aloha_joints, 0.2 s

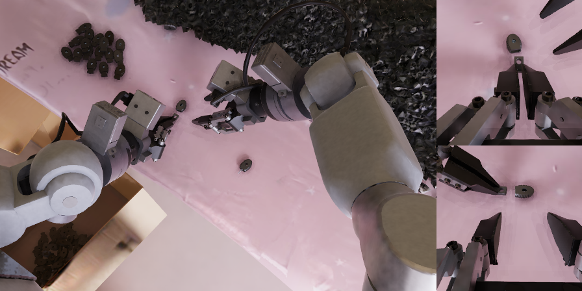R joints 9 73 -75 51 47 4 -53, 525 90 22, -14 70 -70, 98 20 0, 48. L joints 68 -74 0 -110 -33 36 -44, 481 126 12, 78 3 -63, 4 -100 0, 8. Camera 88 -255 973, 37 27 -89, 58 -81 0
[1.192, -1.290, 0.004, -1.915, -0.578, 0.622, -0.768, 0.08, 0.165, 1.280, -1.306, 0.896, 0.824, 0.067, -0.928, 0.49]

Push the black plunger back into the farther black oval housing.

[1.192, -1.290, 0.005, -1.915, -0.578, 0.622, -0.769, 0.01, 0.164, 1.280, -1.303, 0.895, 0.821, 0.066, -0.928, 0.49]
